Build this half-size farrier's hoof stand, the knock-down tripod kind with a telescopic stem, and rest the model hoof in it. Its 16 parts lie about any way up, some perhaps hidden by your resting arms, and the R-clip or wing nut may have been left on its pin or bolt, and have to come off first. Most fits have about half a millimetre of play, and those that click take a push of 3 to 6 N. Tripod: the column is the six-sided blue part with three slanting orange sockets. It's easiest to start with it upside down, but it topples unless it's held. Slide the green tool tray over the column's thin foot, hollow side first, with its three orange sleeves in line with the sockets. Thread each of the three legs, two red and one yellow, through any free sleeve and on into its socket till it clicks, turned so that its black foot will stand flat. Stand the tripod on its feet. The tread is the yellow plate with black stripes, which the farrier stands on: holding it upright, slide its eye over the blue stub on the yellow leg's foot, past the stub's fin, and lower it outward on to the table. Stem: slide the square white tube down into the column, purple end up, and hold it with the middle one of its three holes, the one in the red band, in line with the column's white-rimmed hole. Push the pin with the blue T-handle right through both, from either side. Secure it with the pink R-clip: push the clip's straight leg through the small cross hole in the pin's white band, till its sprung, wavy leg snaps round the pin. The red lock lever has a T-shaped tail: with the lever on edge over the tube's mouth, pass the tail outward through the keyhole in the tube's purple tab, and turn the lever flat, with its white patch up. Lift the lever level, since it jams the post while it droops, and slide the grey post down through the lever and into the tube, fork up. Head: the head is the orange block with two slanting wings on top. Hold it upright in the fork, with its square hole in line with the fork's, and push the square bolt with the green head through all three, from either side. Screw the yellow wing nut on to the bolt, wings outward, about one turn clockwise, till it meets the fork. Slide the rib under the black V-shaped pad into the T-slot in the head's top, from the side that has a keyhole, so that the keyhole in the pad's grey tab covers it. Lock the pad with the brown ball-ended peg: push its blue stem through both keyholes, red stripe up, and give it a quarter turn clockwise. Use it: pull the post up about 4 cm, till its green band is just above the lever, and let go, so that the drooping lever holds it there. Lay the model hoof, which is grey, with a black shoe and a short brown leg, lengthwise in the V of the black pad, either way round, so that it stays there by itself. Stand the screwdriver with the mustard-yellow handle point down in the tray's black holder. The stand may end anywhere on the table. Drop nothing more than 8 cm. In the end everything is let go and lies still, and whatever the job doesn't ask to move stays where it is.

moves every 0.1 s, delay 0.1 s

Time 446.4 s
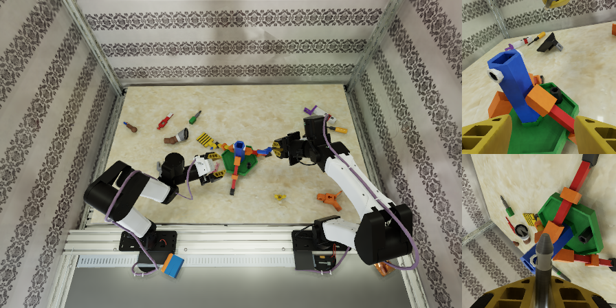C561 R535697368439566544517565426009 L491709358592517536530530409048

R506488512504508496492 L546457505525509506500
R506489510503507497492 L545457504525509506500
R505490509503506497492 L538464503522507505500
R505490509503506497492 L531472502518505505500
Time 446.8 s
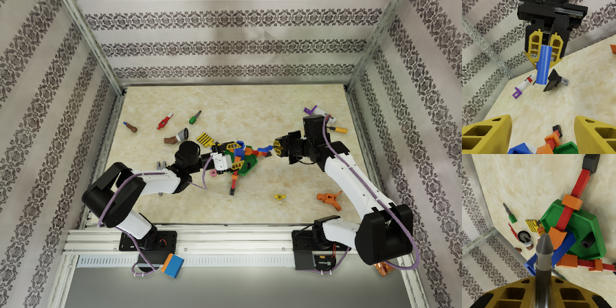C561 R536696369442567547515565426010 L508692359596507527518556419048

R504491507503504498492 L518489502510502506500
R503495505502503498492 L510500503504500506500
R502498502 L504508503500499505500
L502509502498498505500
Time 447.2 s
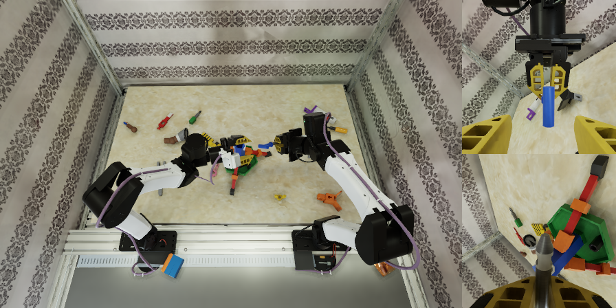C561 R537694371444566550513567427010 L514684359597505523514567427048

L502508502497498504500
L502507502497498503500
L502505503497498502500
L502504503498498502500
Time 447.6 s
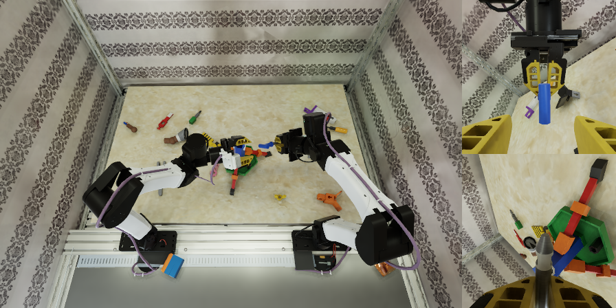C561 R537694371445567551513567427010 L514685359597506523513568427048

L502504503498498502500
L501504502
L501503501
L500502501
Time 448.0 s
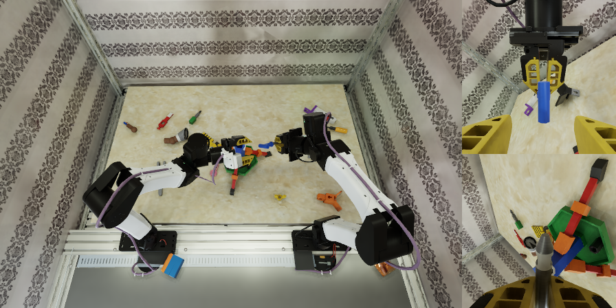C561 R537694371445567551513567427010 L515686359597508524513567427048

hold
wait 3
L503499500
L505500501
L512501503500501499500
